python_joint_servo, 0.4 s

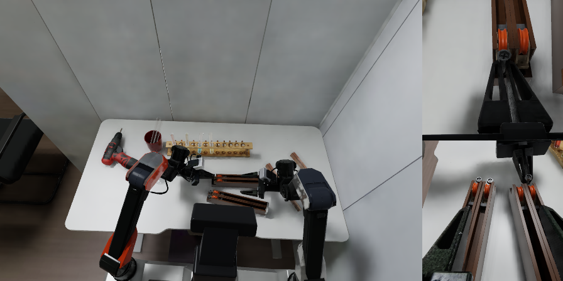R joints 6 122 -41 -39 74 -46, 329 -109 113, 4 97 -24, 100 -4 1, 64. L joints -21 137 -64 -31 -58 43, 384 28 46, 4 -93 -37, -100 -5 0, 4. Camera -92 4 1042, 56 3 -83, 8 -100 1
right.servo_j([0.098, 2.130, -0.723, -0.689, 1.290, -0.796])
right.gripper.move(0.064)
left.servo_j([-0.375, 2.399, -1.119, -0.534, -1.012, 0.745])
left.gripper.move(0.004)

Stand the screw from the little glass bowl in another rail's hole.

right.gripper.move(0.065)
left.servo_j([-0.374, 2.420, -1.113, -0.568, -1.017, 0.748])
left.gripper.move(0.000)
